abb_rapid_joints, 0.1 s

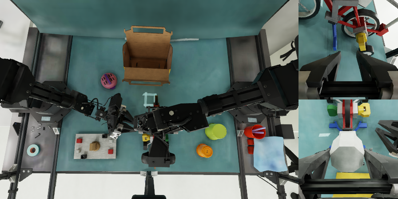R joints 15 19 -16 0 88 -74, -116 -31 199, 0 -1 -100, 1 100 -1, 58. L joints -13 14 57 9 -46 -40, -118 67 59, -31 -85 -43, -84 4 54, 26. Camera -152 -1 784, 21 0 -98, 0 -100 0
T_ROB_R: MoveAbsJ [15.5,18.9,-16.0,0.0,87.7,-74.3], vmax, fine, tool0;
T_ROB_R: g_MoveTo 57.8;
T_ROB_L: MoveAbsJ [-12.7,14.1,56.8,9.0,-46.1,-39.8], vmax, fine, tool0;
T_ROB_L: g_MoveTo 26.0;

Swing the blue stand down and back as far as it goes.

T_ROB_R: MoveAbsJ [15.3,19.3,-15.9,0.1,87.6,-74.5], vmax, fine, tool0;
T_ROB_R: g_MoveTo 17.2;
T_ROB_L: MoveAbsJ [-9.4,13.3,54.3,23.6,-44.0,-56.9], vmax, fine, tool0;
